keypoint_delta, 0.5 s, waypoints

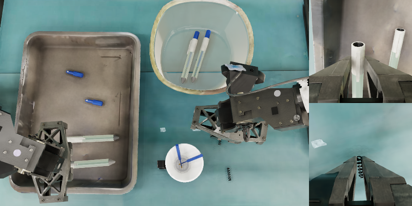R 157 765 135, 3 100 0, 97 -3 -24, 6. L -189 731 60, 0 100 0, -7 0 100, 14. Camera 812, 0 97 26, 100 0 0

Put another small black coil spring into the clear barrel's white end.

R496491500498500498487501501 L500500500501500486499500514
